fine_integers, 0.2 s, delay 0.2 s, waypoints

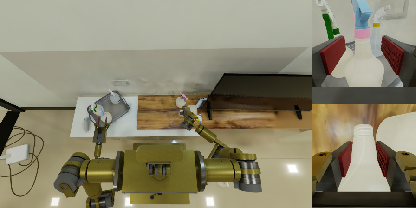R 491 -223 63, 44 1 -90, 89 13 43, 35. L 408 475 122, 100 0 -4, -1 -100 -5, 53. Camera -9 2 1410, 39 2 -92, 0 -100 -2
49095,-22343,6256,18286,20861,4279,3503,40811,47461,12175,-22483,559,-21504,5329

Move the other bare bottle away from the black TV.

47636,-10691,5958,16886,22111,4484,40,40817,47468,12172,-22530,575,-21495,5524
